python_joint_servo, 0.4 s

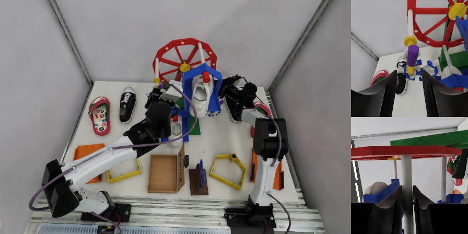R joints 2 128 86 52 -50 106, 552 -133 248, 60 79 11, -4 17 -98, 14. L joints -52 81 72 7 -57 21, 360 102 367, 99 10 -2, 8 -92 -37, 36. Camera -127 33 931, 57 0 -82, 3 -100 3
right.servo_j([0.027, 2.226, 1.496, 0.903, -0.872, 1.844])
right.gripper.move(0.014)
left.servo_j([-0.901, 1.420, 1.261, 0.115, -0.991, 0.368])
left.gripper.move(0.036)

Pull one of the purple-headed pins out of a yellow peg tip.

right.servo_j([0.027, 2.226, 1.504, 0.896, -0.871, 1.847])
right.gripper.move(0.000)
left.servo_j([-0.863, 1.468, 1.301, 0.150, -0.946, 0.384])
left.gripper.move(0.035)
